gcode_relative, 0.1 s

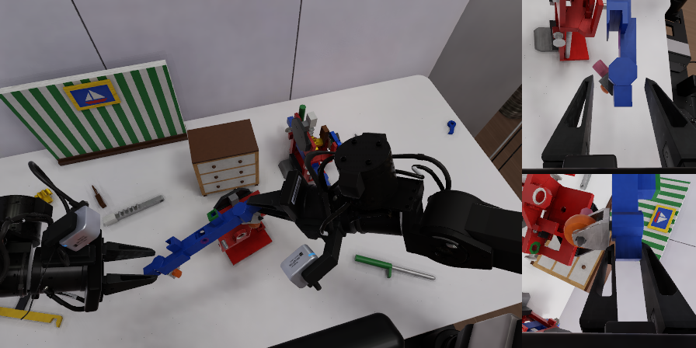R 274 -27 217, 48 75 -45, 21 40 89, 19. L 247 151 156, -5 -89 -45, -96 -9 28, 40. Camera 58 25 663, 51 -13 -85, -26 -97 0

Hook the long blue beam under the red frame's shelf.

T1 G91 G1 X0.0 Y0.0 Z0.0 A0.0 B0.0 C0.0 S0.0
T2 G91 G1 X-0.4 Y-2.9 Z-1.0 A0.0 B0.0 C0.0 S39.4
